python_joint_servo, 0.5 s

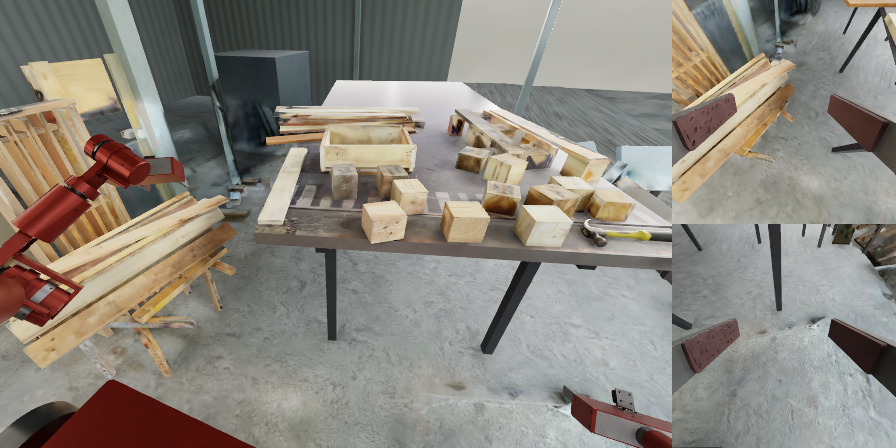R joints 111 -77 -85 -77 16 54 -10, 599 -418 -221, 73 -2 -69, -1 -100 2, 94. L joints -129 -41 108 -90 -22 77 -41, 647 750 98, 65 41 -64, 53 -85 0, 94. Torso joints 519. Base. Head 20 35. Camera 103 21 488, 77 28 -57, 34 -94 0
right.servo_j([1.945, -1.346, -1.476, -1.345, 0.279, 0.936, -0.170])
right.gripper.move(0.094)
left.servo_j([-2.257, -0.710, 1.889, -1.567, -0.393, 1.344, -0.715])
left.gripper.move(0.094)
torso.move(0.519)
base.move(0.000, 0.000, 0.000)
head.move(0.349, 0.608)

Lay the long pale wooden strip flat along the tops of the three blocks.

base.move(0.024, -0.006, -0.046)
head.move(0.348, 0.607)
